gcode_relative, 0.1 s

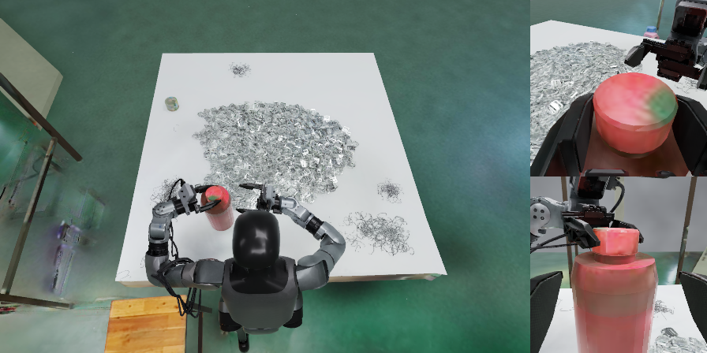R 260 72 221, 6 98 21, 100 -6 0, 81. L 262 157 239, 45 -88 -14, -89 -46 1, 53. Camera -153 3 1126, 48 -1 -88, 1 -100 2

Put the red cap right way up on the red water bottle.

T1 G91 G1 X0.0 Y0.0 Z0.0 A0.0 B0.0 C0.0 S81.8
T2 G91 G1 X-0.2 Y-0.1 Z-0.6 A0.2 B0.2 C-4.5 S12.1
